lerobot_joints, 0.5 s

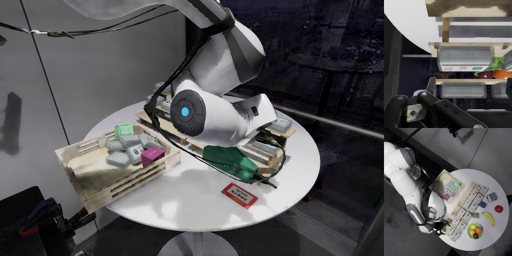R joints -14 26 -9 -112 123 152 -133, 695 -247 137, 85 5 -52, -5 100 1, 83. Camera 200 -490 453, 60 64 -49, 73 -69 -1
{"j1.pos": -13.5, "j2.pos": 26.4, "j3.pos": -9.3, "j4.pos": -111.7, "j5.pos": 122.5, "j6.pos": 151.8, "j7.pos": -132.8, "grip.pos": 99}

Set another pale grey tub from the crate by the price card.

{"j1.pos": -7.1, "j2.pos": 9.7, "j3.pos": -7.3, "j4.pos": -128.3, "j5.pos": 73.1, "j6.pos": 159.3, "j7.pos": -75.3, "grip.pos": 100}
